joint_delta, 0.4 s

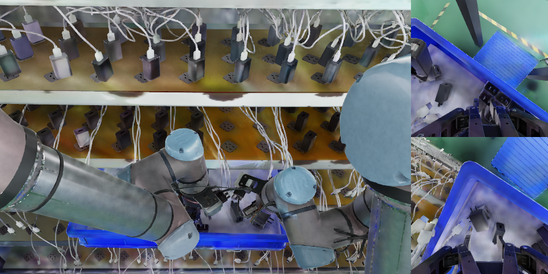R joints 106 -67 146 -195 -92 -15, 398 -161 -116, 44 8 -90, -47 87 -15, 51. L joints 29 -66 123 -154 -93 -95, 357 0 -115, 2 -14 -99, -56 82 -13, 24. Camera -110 6 661, 71 -2 -70, -1 -100 1

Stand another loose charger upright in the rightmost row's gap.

R543561470458483539501 L527503517446445390501
